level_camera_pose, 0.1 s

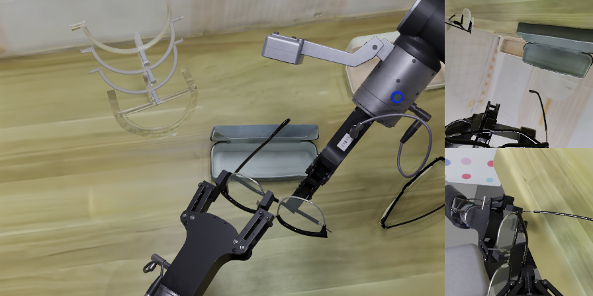R 85 669 214, -56 57 -60, 31 82 49, 0. L 23 651 221, 53 -4 84, -81 26 52, 55. Camera 850, 0 92 39, 100 0 0
R521667303444557440531582549000 L506663305553496584419526552055

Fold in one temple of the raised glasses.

R520666302444556438529583548000 L506663305553496584419526552045
